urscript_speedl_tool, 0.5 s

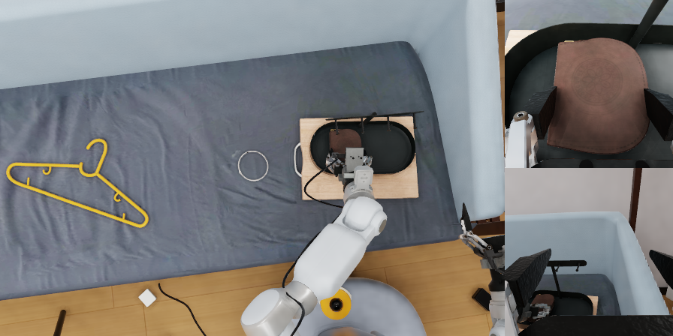R 506 1099 116, -16 1 99, 99 6 16, 97. L 268 1419 297, -1 70 72, 100 -1 2, 77. Camera 1459, 0 99 17, 100 0 0

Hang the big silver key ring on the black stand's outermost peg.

speedl(in_tool([0.000, 0.000, 0.000, 0.00, 0.00, 0.00]), a=5) # right
rq_move(0) # right
speedl(in_tool([0.001, -0.001, 0.000, 0.00, 0.00, 0.00]), a=5) # left
rq_move(0) # left
